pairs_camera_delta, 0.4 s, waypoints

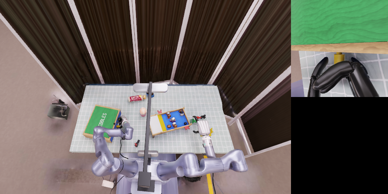R 371 209 1180, -62 -1 78, -6 -100 -6, 101, tips -39 70 134, -47 157 135, -43 80 79, -55 82 65, -70 77 55. L -238 261 1374, -43 76 48, 19 -45 87, 48, tips 29 87 120, 51 123 139, 44 69 83, 55 73 67, 70 70 57. Camera 1348, -1 -51 -86

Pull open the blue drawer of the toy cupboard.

L: position x=+0 y=+1 z=+0 rotation rx=+0.0 ry=+0.1 rz=-0.1 grip=-23 thumb thumb_x=-2 thumb_y=+3 thumb_z=-5 index index_x=+0 index_y=-8 index_z=-2
